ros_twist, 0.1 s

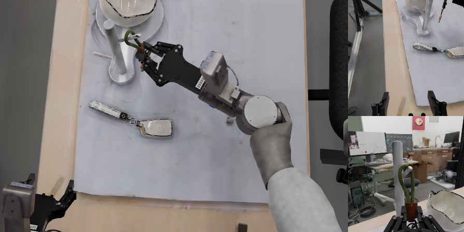R 527 67 163, 45 89 6, 89 -45 -4, 18. L 261 236 127, 81 -10 -58, -13 -99 -1, 70. Camera 166 -8 1108, 24 1 -97, 4 -100 0

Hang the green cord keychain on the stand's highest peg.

right_twist: {linear: {x: -0.006, y: 0.002, z: -0.014}, angular: {x: 0.00, y: 0.00, z: 0.00}}
right_gripper: {position: 0.000}
left_twist: {linear: {x: 0.000, y: 0.000, z: 0.000}, angular: {x: 0.00, y: 0.00, z: 0.00}}
left_gripper: {position: 0.070}
